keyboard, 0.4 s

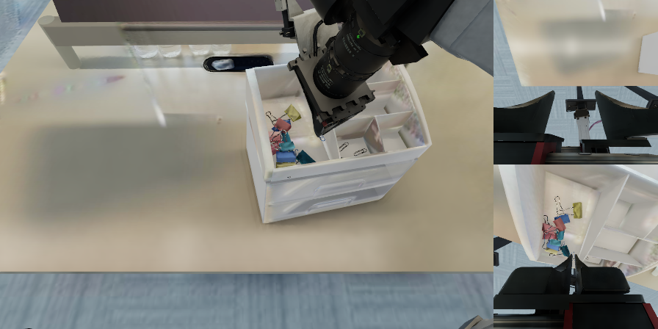R 115 332 272, -13 93 34, 90 -4 43, 6. L -358 238 214, 1 88 47, 100 -1 0, 87. Camera 550, 0 85 52, 100 0 0

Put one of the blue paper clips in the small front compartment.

R> d36 r3 s12 i3 e5 j3 x6
